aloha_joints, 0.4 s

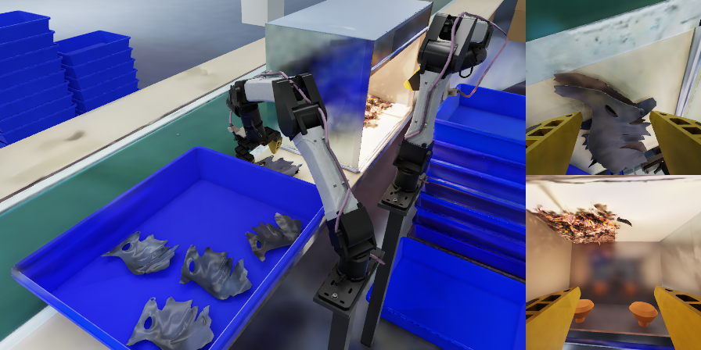R joints -97 94 81 -86 -56 77, 103 -469 230, 83 -2 -55, 0 100 -4, 94. L joints -27 139 121 -70 14 -13, 404 -62 42, -9 -23 -97, -24 -94 24, 85. Camera -174 795 686, 46 -68 -56, -83 -56 -1
[-0.474, 2.426, 2.104, -1.230, 0.245, -0.222, 0.90, -1.699, 1.633, 1.420, -1.501, -0.976, 1.350, 1.00]

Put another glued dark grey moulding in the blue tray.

[-0.479, 2.432, 2.080, -1.218, 0.252, -0.235, 0.91, -1.699, 1.633, 1.420, -1.501, -0.976, 1.350, 1.00]
